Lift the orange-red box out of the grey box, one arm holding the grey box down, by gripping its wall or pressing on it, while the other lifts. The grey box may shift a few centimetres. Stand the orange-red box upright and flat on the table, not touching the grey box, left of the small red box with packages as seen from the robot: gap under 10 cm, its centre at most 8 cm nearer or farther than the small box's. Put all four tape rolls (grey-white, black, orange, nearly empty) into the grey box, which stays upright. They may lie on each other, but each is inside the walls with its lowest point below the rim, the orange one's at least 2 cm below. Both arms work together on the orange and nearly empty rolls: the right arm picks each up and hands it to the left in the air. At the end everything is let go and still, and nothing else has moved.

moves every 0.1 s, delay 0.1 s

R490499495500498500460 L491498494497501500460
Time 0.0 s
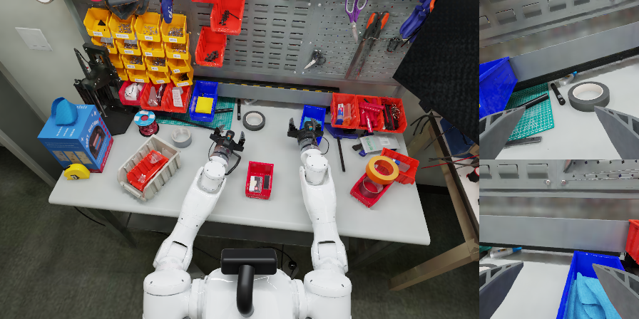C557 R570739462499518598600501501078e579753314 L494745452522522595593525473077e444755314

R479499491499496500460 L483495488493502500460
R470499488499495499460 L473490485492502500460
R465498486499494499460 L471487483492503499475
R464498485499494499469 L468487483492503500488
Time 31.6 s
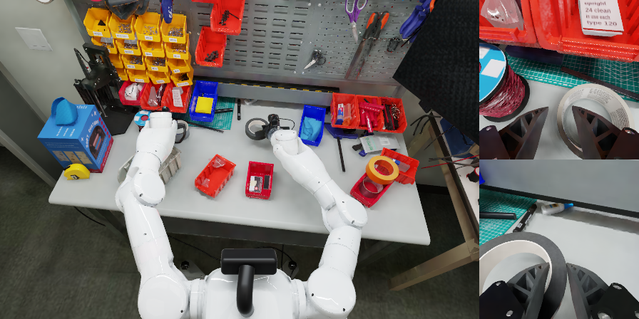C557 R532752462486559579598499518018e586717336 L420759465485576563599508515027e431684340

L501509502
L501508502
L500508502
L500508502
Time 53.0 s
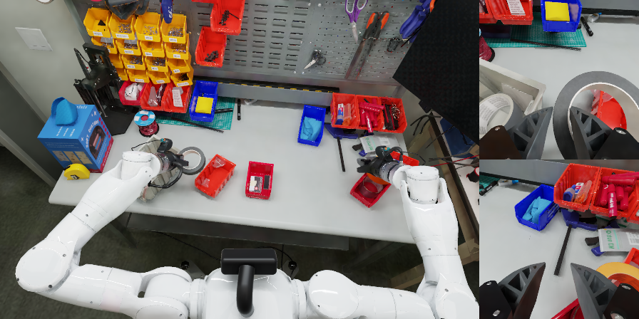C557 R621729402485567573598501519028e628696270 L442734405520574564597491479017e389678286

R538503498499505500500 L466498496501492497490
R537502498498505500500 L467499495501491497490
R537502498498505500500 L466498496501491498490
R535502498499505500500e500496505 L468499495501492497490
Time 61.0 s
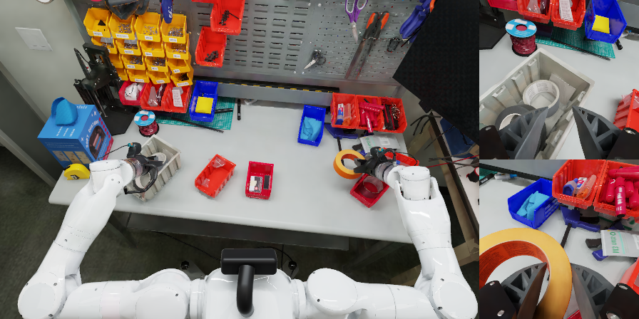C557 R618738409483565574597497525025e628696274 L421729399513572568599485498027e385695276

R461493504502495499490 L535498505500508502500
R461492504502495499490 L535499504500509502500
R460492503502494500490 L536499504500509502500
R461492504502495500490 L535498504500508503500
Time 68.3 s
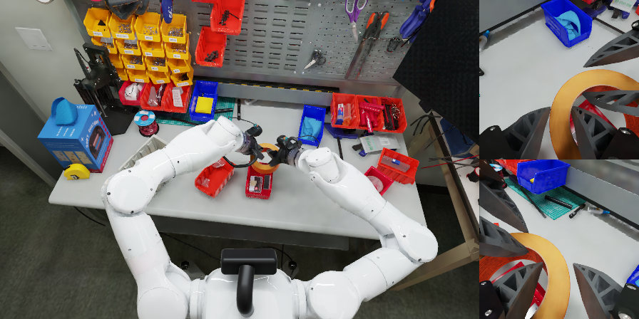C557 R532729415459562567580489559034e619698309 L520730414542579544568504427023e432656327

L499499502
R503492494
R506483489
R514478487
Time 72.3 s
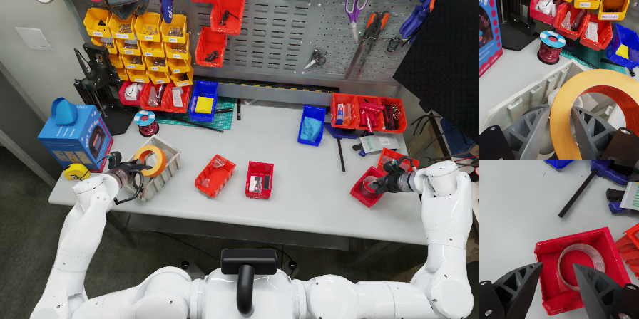C557 R631745384475587543587500550034e628697278 L403731397505562578595472516023e387710264

R502501499 L492500498501498499490e500494493
L491502498500498500490
L490501497500498499490
L489500498500497498490
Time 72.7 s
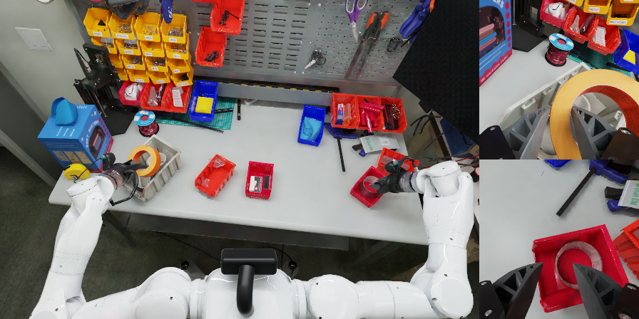C557 R632745384475587543587500550034e628697278 L398731396503562579593470520023e387710262

L494500499
L495500499
L494500499500499499490
L493500499501498499490e500495495
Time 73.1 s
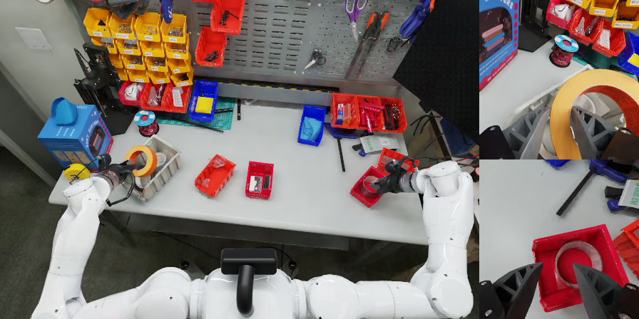C557 R632745384475587543587500550034e628697278 L395731396502562579592469522023e387710262

L494499499e500494495
L494502497499498499490
L493501498
L496500499
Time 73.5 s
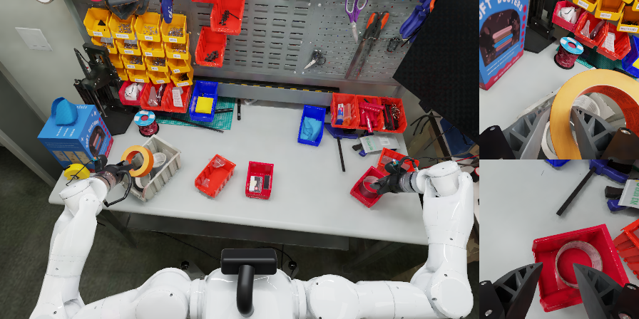C557 R632745384475587543587500550034e628697278 L392731395500562579591468525023e387709260

hold
hold
hold
hold
R498511502500501499488 L500510500499501499490
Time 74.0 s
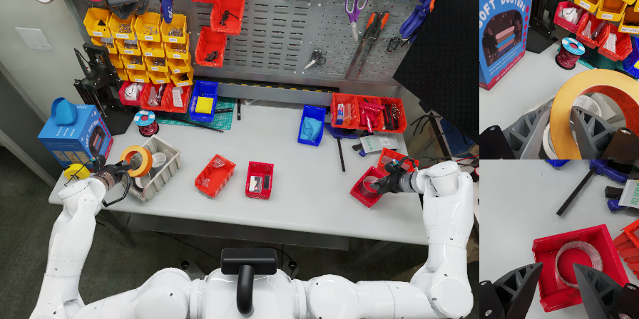C557 R632745384475587543587500550034e628697278 L391731395500562579591468525023e387709260

R496521504500501499488 L499521501497503499490
R496525501499500500493 L498525500497502499490
R498523500 L499520500
R499518500 L501515500
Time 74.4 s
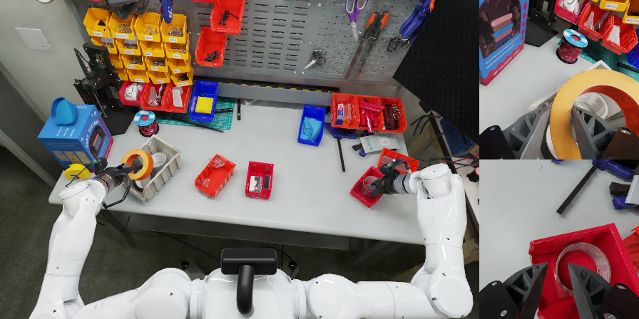C557 R630752386475587544587499550022e628698278 L391737395503563577592467523023e387709260

R499514500 L501514499e499493497
R499512501 L501513499e499492497
R499513501 L501515499
R499508500 L501510500
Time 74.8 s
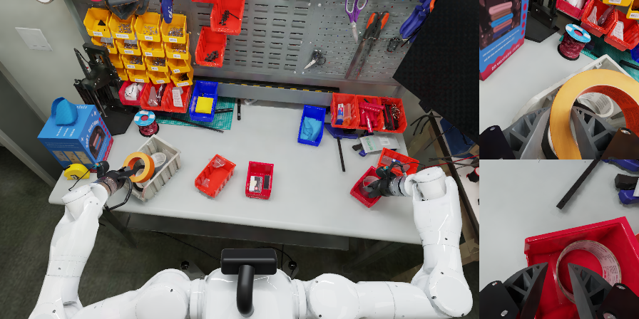C557 R629757387476587544587499550022e628698278 L391743395503563578591467523023e387707258

R499507500 L501507500
R499507502 L501506500
R499509501 L501508500
R500508501 L501507500
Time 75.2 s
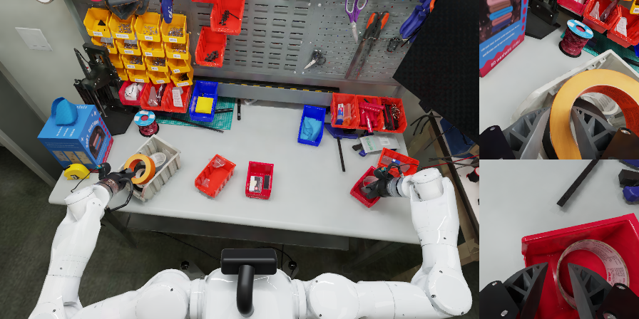C557 R629760387476587543587499550022e628698278 L391745395503563577592467523023e388707258

R500508501 L501507500
R500508501 L500507500
R501506500 L500506500
R501503500 L500503499e499495500
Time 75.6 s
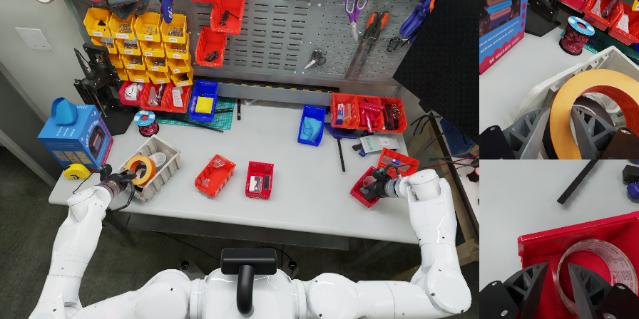C557 R628763388475587543587499550022e628698278 L391748395503563577592467523023e388707258

Le499495500
hold
L502500501
L502499502
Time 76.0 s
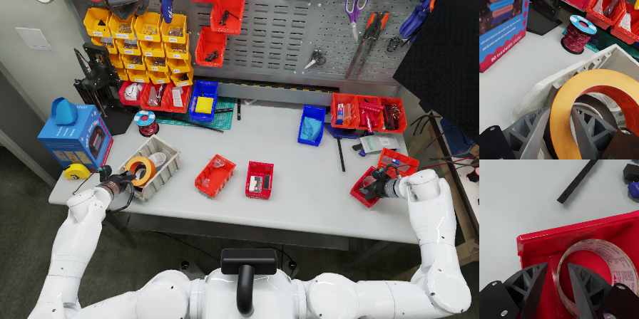C557 R628763388475587543587499550022e628698279 L390749395503564577591467524023e387706258

hold
hold
hold
hold
R500500500500501500478 L500500500499500500514
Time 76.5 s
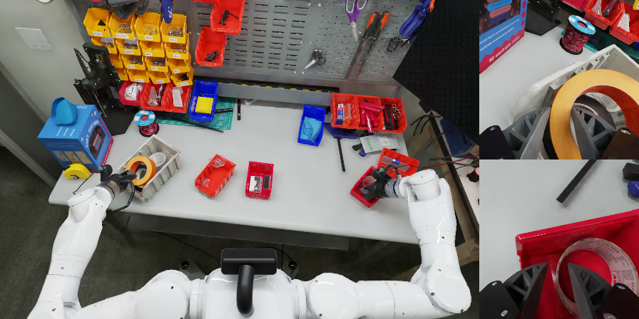C557 R629763388476587543587500550022e628698279 L391748395503564577591467523023e387706258

R500500500500501500478 L500500500499500500511
R500500499500500500492 L500500500500500500508
hold
hold
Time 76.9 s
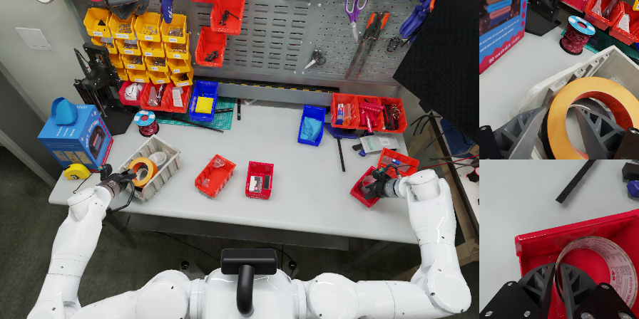C557 R629763388476587543587500549005e628698279 L391748396503564577591467524032e387706258

hold
R500489500 L500489498
R500478500 L500478498
R499458503 L500459500
R499447503 L500449499
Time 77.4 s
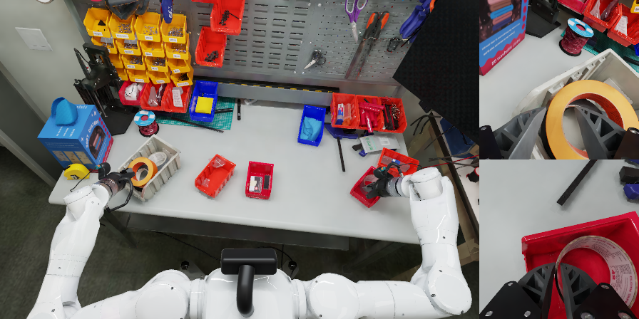C557 R629758387476588542587500549005e628698279 L391743394503565576591467524032e387706259

R493446506502499501496 L511453503502505502500
R488452506502498501496 L520464505502509503500
R478468506502496500496 L529481506501511503500e497488508
R470482506502494500496 L533490507502512504500e498487507
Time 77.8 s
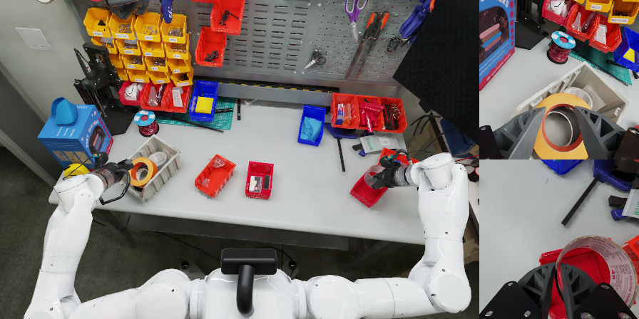C557 R625740387475587542586500551005e627696282 L397727395508564576594469516032e386704262

R465492504501493500496 L535500505500513504500
R464494504502493500496 L535500504500513504500
R464496504502493499496 L535498505500513504500
R464497504501493499496 L536499505500513504500
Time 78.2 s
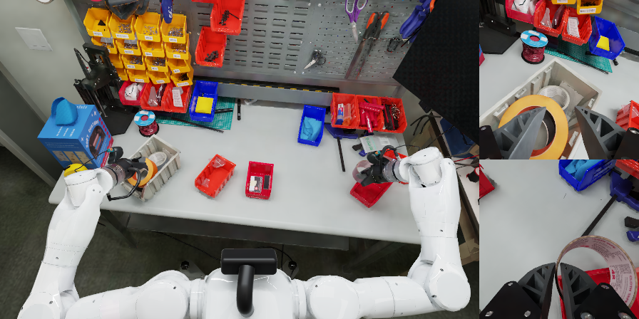C557 R612736389471586541581499558005e627696283 L410726397518564575597474498032e386700266

R463496504501492500496 L536498506501513504500
R463496504501493500496 L536498505501513503500
R465497503501493499496 L536498505500513503500
R464496503501493499496 L535499506500513504500
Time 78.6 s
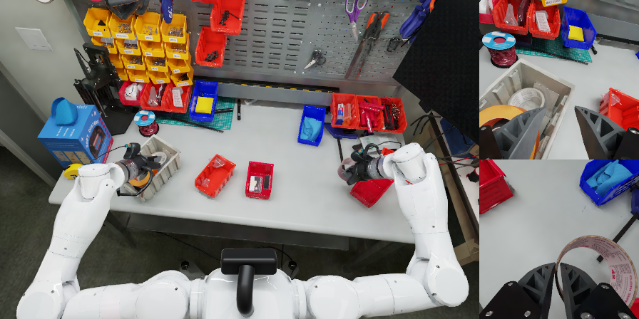C557 R598736390468586539575498566005e627695286 L425725399529564571596479479032e385697272

R464496503501493500496 L534498506501513504500
R463496503501493500496 L534499505500512504500
R464497503501493500496 L534499505500512504500
R464497503501493500496 L536499505501513504500
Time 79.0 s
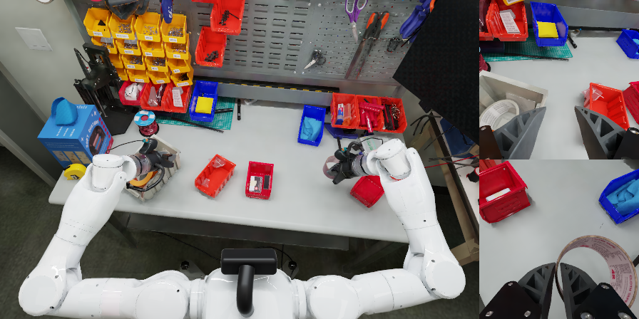C557 R583735391464586537569497573005e626695290 L439724401538566565591485462032e385693280

R465497503501493499496 L535499506501513504500
R464496503501493499496 L535499505500513504500
R464496503501493500496 L535499506500513503500
R464496503501493500496 L535499506500513503500
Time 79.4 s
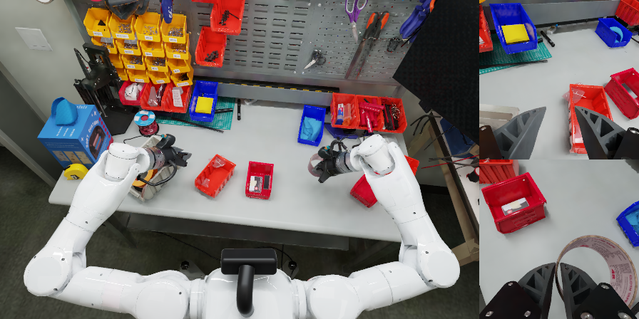C557 R569734392462586534561496579005e624694296 L454723403546567558583490445032e387689289

R464497503501493500496 L534499506500512504500
R464496503501493500496 L535498505501512504500e511493528
R465497503501493500496 L535498505501513504500e512492528
R464496502501493500496 L536499505500513503500
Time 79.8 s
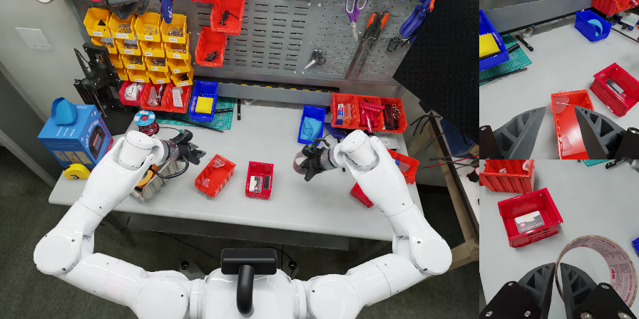C557 R555733394459586531553495584005e621693303 L468723405552570549572495431032e391685300

R465497502501494500496 L535499506500513503500
R464496503501494500496 L535498506501513504500
R464497503501493500496e488489518 L535497506501513504500
R466497503501493499496 L535497506501513504500
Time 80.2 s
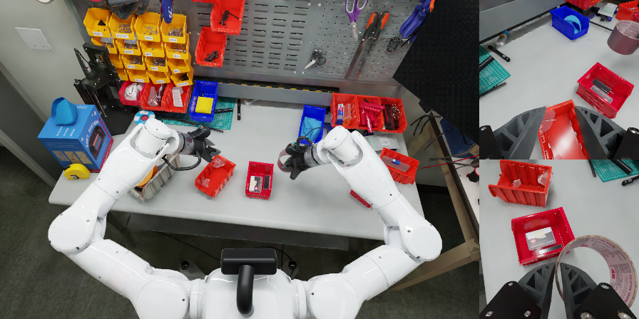C557 R540732394456585528545494589005e617691311 L482722407557572539558499418032e398680312

R473498503501495499496 L534498507501512504500e526481525
R476497503501496500496 L535498506501512504500e529481524
R482498502500497500496 L534498506501512504500
R486498501500497500496 L534497506501513504500
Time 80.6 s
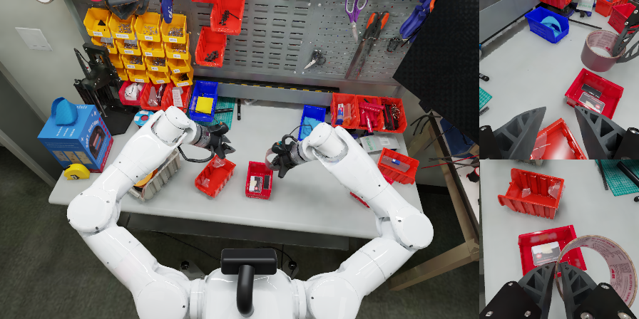C557 R529732395455585525538493592005e613688317 L496722409559575529541503409032e409674322

R488497502e495489504 L534498506501513504500
R488497502501498500496e495488503 L535498506501512504500
R495499502 L521499504500507502500
R493499501500498500496 L516500504500505502500
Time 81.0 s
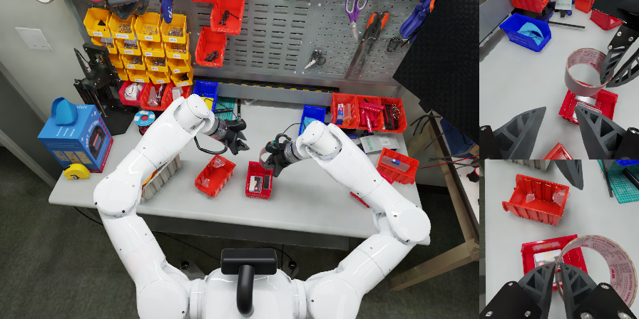C557 R525731395454585524535493593005e610685319 L509721410560578519525505403032e422670331

R489498502 L516500505500506502500
R488498502500498500496 L519500502500507502500
R488498501501498500496e494488503 L514501503501505502500
R492498501e497487500 L512500503501504501500
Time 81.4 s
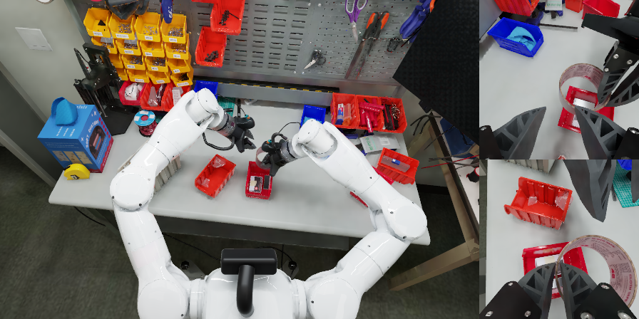C557 R521731396453585523533493594005e608684321 L516720412559579515516506402032e431669335

L512500501500504501500
L511501502500504501500
L510501502500503501500
L508501502500502501500
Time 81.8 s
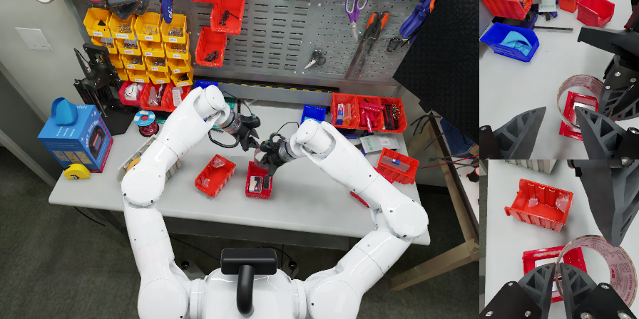C557 R520731396453585523533492594005e608681321 L520720412559580512511507401032e437669337

Re499488497 L508500501500503501500
Re499486496 L508500501500503501500
R504501501 L508500501500503501500
R501501500 L505501501
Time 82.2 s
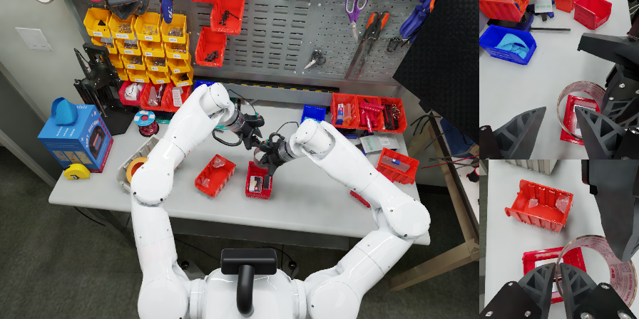C557 R520730396454585523532492594005e607679320 L523720413558581509507507400032e442669338

L502501501
hold
hold
hold
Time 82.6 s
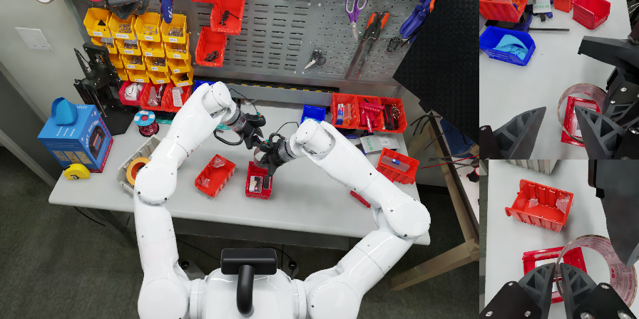C557 R520731396453585523532492594004e607678320 L524720413558581509506507400032e444670339

hold
hold
hold
L502505500500500500489
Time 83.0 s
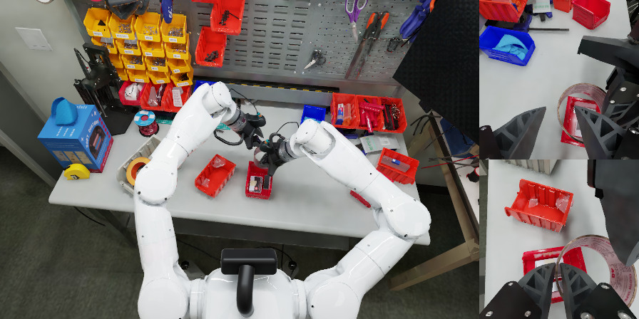C557 R520731396453585523532492594004e607678320 L524720413558581509505507400032e444670339

L504509501501500500489
L505511501501500500494
L505510501
L504509501
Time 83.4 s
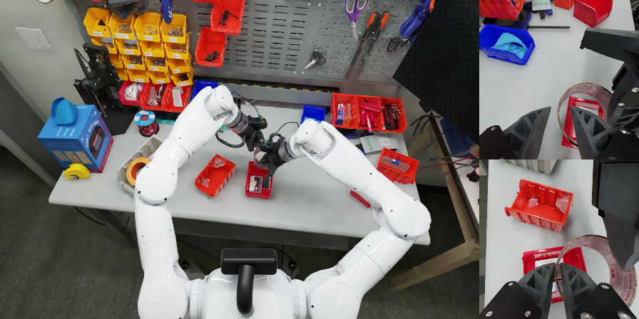C557 R520731396453585523532492594004e607678320 L525724413558581510505508400022e444671339

L504508500
L505506500
L505505500
L505506500
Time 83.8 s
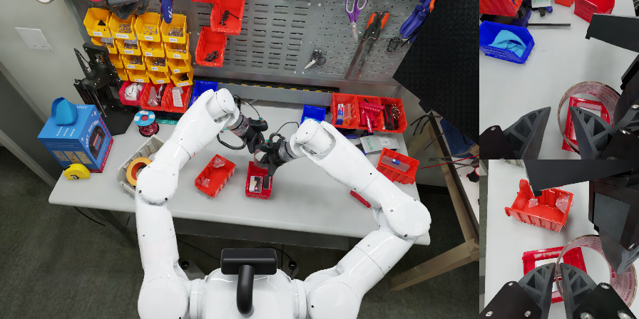C557 R520731396453585523532492594004e607678320 L526727414558581510506508400022e444672340

L504506500
L503504500
L503501500
hold
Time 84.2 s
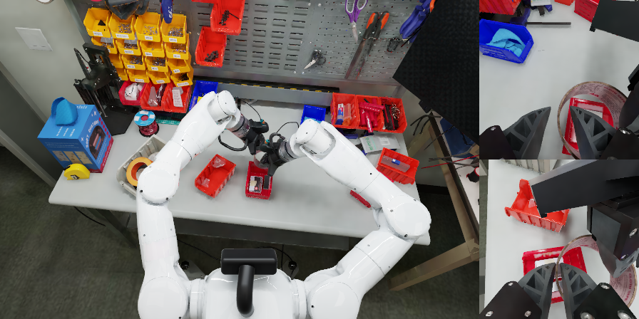C557 R520731396453585523532492594004e607678320 L527729414558581509505508400022e444673340

hold
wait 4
L500500500500500500478
L500500500500500500478
L500500500500500500492
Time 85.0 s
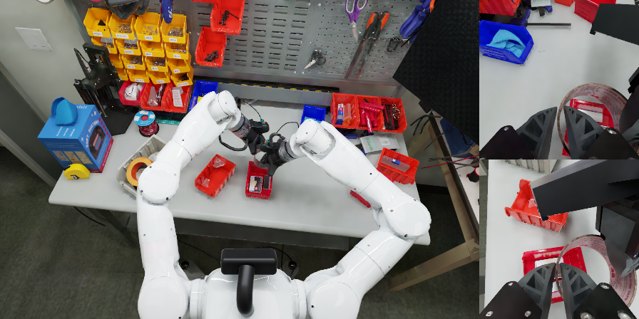C557 R520731396453585523532492594004e607678320 L527729414558581510506508400007e445673340

L500500499500500500495
L500500499500500500495
L500500499500500500495
hold
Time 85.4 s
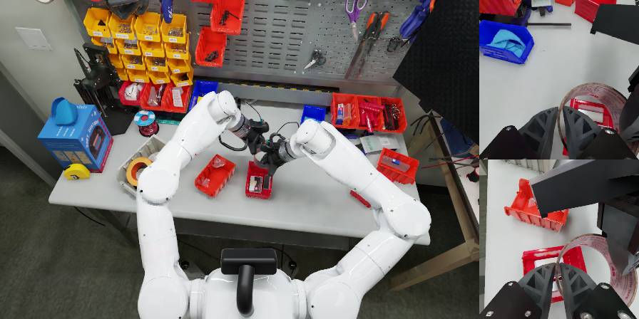C557 R520731396453585523533492594004e607678320 L527729414558581510506508400005e444673340

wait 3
R499499500500500500514
R499499500500500500512
R499500500500500500508
hold
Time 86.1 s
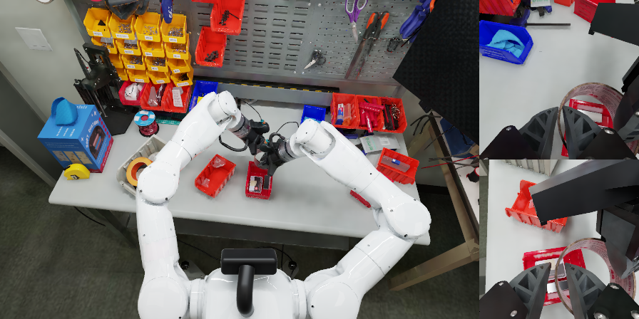C557 R519730396453585523532492594015e607678320 L528729414558581509505508400005e444673340

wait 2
R504490498
R508479496
R516474495
R524475493
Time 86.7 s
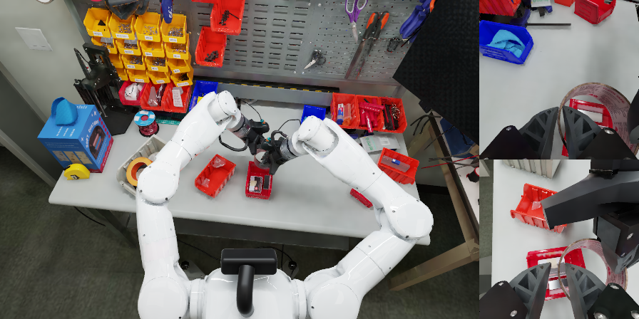C557 R521725394453585523532492595015e608676318 L528729414558581510506508400005e444673340

R530483491e512489478 L489499501499496500496
R532490490e514493476 L478499502499492500496
R534496488 L470497503499490500496
R533496488 L468497500499489500496
